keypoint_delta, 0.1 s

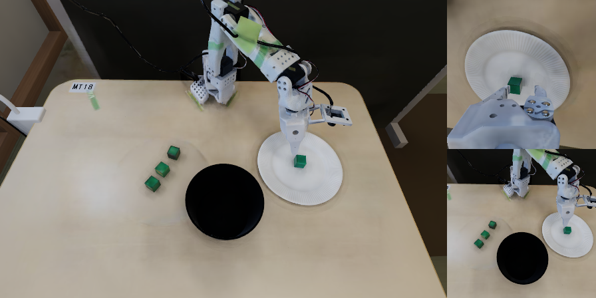R 159 409 277, 25 94 -23, 12 21 97, 32. Camera 456, 3 84 54, 100 -4 0

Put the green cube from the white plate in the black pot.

R501500501501499495501501504
